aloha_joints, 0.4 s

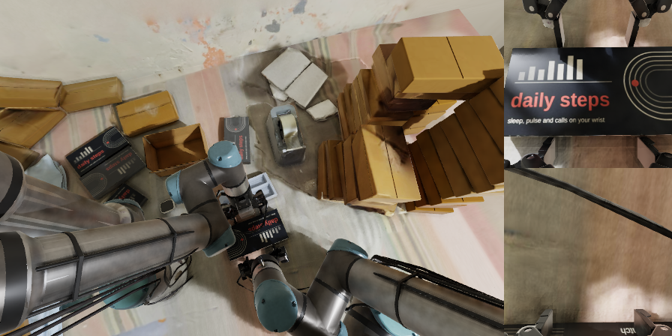R joints 150 -98 157 -162 -102 34, 81 -6 10, 29 10 -95, -41 91 -3, 87. L joints 32 -87 144 -146 -113 -81, 200 45 7, -34 -18 -92, -41 91 -3, 87. Camera 81 2 761, 37 5 -93, 7 -100 -3
[0.560, -1.514, 2.520, -2.545, -1.965, -1.418, 0.99, 2.614, -1.714, 2.743, -2.834, -1.773, 0.596, 0.99]

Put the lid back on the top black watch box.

[0.546, -1.514, 2.528, -2.558, -1.965, -1.433, 1.00, 2.601, -1.699, 2.740, -2.848, -1.770, 0.583, 0.99]
